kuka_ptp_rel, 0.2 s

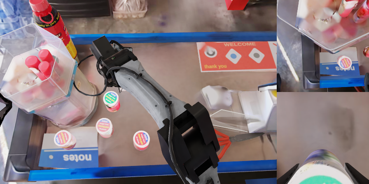R joints 35 138 120 -55 14 36, 466 21 55, 37 -3 -93, -7 -100 1, 51. L joints 12 77 99 -85 5 11, 272 291 316, 47 0 -88, -1 -100 -1, 98. Camera 118 -27 711, 41 -1 -91, -1 -100 0

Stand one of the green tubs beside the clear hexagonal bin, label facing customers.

R: PTP_REL {A1 -0.21, A2 0.48, A3 -0.58, A4 1.13, A5 0.14, A6 -0.55}
R: GRIP(44.7)
